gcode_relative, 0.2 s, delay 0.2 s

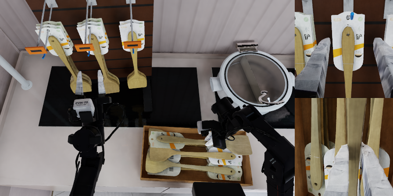R 297 -71 142, -19 40 -90, 98 -3 -21, 16. L 388 335 498, 91 10 40, 12 -99 0, 49. Camera 72 161 1042, 42 2 -91, 3 -100 0

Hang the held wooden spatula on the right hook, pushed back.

T1 G91 G1 X0.4 Y-0.1 Z0.0 A0.0 B0.0 C0.0 S0.0
T2 G91 G1 X1.2 Y-0.1 Z-1.2 A0.0 B0.2 C0.0 S50.1
